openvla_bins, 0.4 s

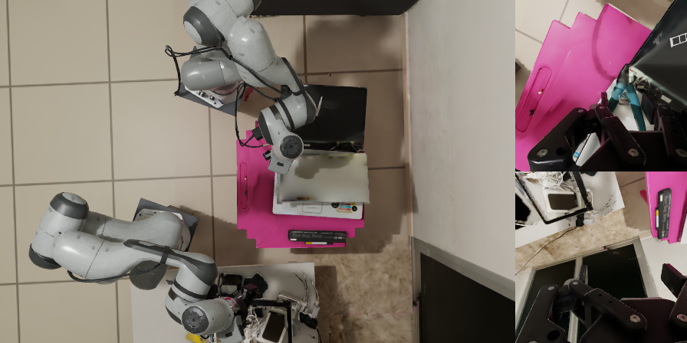R -11 418 1622, 43 14 89, 33 -94 -2, 87. L 79 -85 1881, -6 -4 100, 88 -48 3, 44. Camera 2012, 2 1 -100

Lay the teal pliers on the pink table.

128 128 128 128 128 128 254 99 150 123 128 130 110 13
